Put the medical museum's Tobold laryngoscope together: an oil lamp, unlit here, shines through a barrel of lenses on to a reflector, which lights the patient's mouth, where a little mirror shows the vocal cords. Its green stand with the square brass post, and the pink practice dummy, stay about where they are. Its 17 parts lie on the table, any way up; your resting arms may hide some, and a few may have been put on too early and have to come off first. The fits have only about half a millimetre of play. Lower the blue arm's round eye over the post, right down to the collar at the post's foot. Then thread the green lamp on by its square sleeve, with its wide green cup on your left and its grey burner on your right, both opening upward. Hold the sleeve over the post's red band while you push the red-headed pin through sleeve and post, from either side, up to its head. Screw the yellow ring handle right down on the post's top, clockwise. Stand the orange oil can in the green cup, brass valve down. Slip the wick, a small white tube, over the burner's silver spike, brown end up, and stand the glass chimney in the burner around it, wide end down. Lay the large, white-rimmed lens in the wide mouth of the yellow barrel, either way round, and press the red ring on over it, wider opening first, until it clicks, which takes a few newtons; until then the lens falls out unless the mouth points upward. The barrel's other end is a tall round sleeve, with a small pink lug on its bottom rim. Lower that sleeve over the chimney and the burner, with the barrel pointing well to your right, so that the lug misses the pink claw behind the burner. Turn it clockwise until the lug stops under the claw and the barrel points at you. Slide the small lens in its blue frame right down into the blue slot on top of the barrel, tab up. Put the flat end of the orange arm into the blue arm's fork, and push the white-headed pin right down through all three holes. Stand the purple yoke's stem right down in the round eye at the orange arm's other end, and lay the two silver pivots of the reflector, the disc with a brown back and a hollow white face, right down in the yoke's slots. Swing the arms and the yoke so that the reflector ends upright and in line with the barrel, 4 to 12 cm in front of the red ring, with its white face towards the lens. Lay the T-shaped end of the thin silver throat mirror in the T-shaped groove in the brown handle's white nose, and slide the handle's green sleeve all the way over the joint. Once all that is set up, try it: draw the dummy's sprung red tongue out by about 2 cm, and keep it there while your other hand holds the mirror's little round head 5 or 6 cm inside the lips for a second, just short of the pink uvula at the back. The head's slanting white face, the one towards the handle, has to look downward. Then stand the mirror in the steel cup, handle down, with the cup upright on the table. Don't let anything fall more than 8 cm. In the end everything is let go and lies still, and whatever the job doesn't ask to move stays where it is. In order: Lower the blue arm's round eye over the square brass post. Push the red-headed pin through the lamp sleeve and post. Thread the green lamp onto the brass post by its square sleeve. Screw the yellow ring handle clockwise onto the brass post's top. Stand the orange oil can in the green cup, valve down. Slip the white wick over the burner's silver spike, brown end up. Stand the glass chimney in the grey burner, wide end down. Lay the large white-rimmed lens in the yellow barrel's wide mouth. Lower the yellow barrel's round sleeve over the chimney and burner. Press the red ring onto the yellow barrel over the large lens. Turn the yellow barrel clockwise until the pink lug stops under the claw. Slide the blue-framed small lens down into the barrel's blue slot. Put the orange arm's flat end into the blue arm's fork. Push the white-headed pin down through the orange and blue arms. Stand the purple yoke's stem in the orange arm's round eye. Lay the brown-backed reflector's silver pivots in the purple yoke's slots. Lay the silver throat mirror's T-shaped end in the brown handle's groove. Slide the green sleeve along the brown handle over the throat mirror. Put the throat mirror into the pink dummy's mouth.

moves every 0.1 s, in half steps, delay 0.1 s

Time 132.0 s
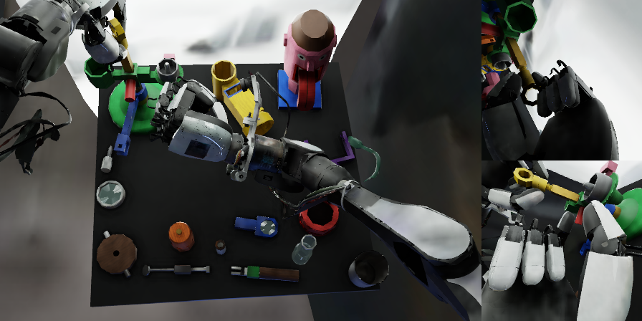C568 R475678353449554567584546527019 L453662365552585502498500600019

L502512496496520504490
L502514496494520506490
L502514496494524508490
L502514496496526508490
L502514496496526506490
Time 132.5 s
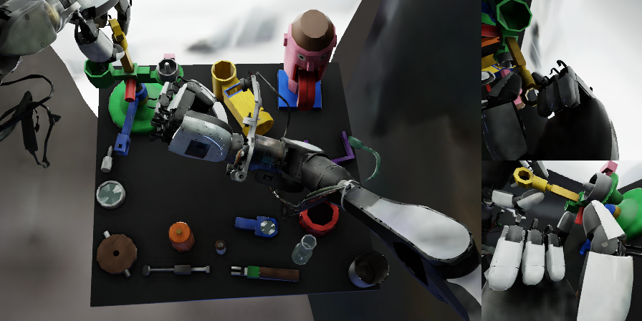C568 R475678353449554567584546527019 L453662365552585492516499599019

L504514496496530506490
L504514496496534508490
L504514496496538508490
L504514496496538510490
L506516496496536510490
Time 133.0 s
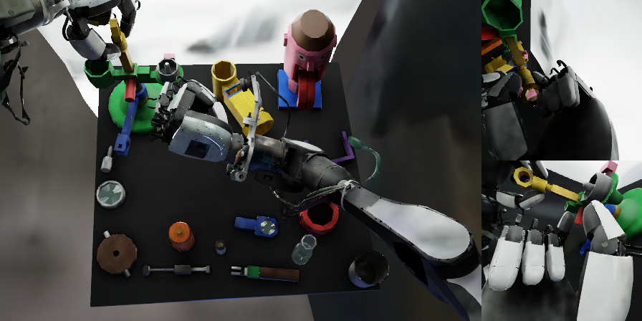C568 R475678353449554567584546527019 L453661365550585481538498592019

L506516498498522510490
L508516498496510510490
L500516496499506512490
L500516496499506514490
L500516496501506514490
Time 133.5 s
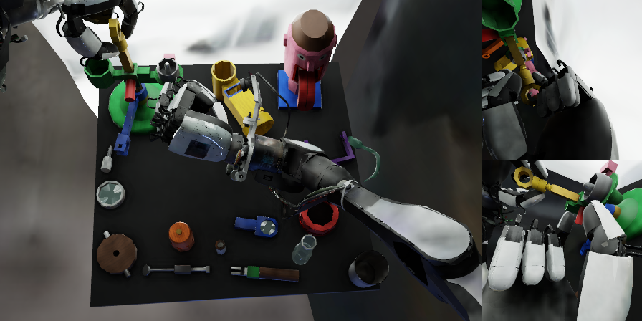C568 R475678353449554567584546527019 L453661365549584474549498587019

L498516496501506514490
L498516496499506512490
L500516496499506512490
L502516496499506512490
L498516496499504514490
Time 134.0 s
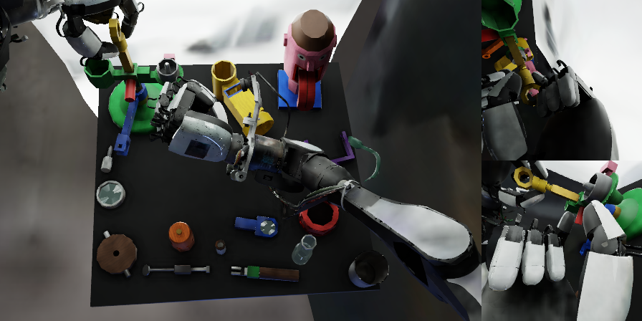C568 R475678353449554567584546527019 L453661365548584474550498587019

L498516496499504514490
L498516496501506514490
L498516496501506512490
L498516496501506512490
L498516496499506512490
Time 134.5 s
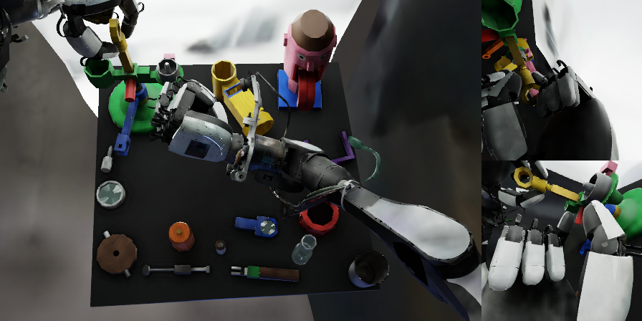C568 R475678353449554567584546527019 L453661365548584474550498587019

L500516496499506512490
L500516496499506514490
L498516496501504514490
L500516496501504514490
L498516496499506512490
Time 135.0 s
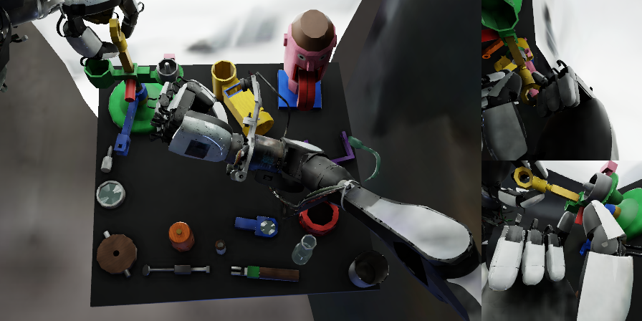C568 R475678353449554567584546527019 L453661365548584474549498587019

L498516496499506512490
L502516496499506512490
L498516496499506512490
L498516496499506512490
L500516496501506514490
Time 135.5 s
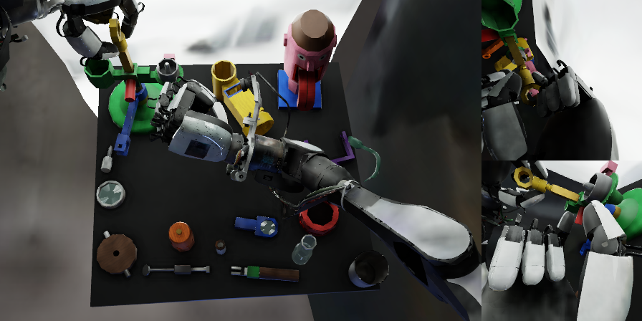C568 R475678353449554567584546527019 L453661365548584474550498587019

L500516496501504514490
L498516496499504512490
L498516496499506512490
L500516496499506514490
L500516496501506514490
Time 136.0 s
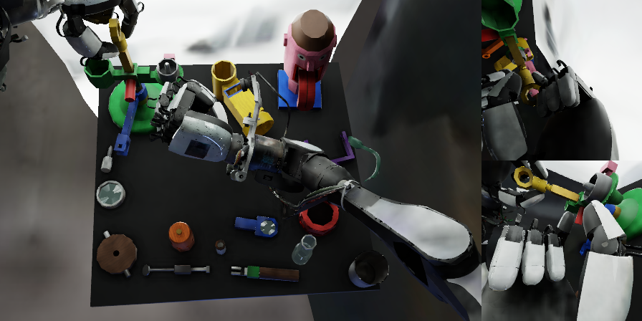C568 R475678353449554567584546527019 L453661365548584474550498587019

L500516496501506514490
L498516496499506512490
L498516496499506512490
L502516496499506512490
L500516496501504512490
